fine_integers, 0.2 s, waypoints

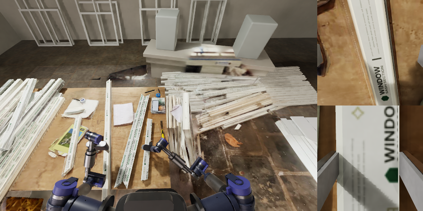R 476 66 53, 40 31 -86, -5 -93 -36, 52. L 419 460 124, 0 -1 -100, -1 -100 1, 90. Camera -45 -30 1301, 65 -1 -76, -2 -100 0
47576,6590,5264,-27317,1812,-5601,5179,41873,45992,12434,31276,-206,-62,8960

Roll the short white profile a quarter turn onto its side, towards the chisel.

47557,5590,5264,-25768,2145,-5340,4072,41871,45992,12434,31275,-206,-58,8961
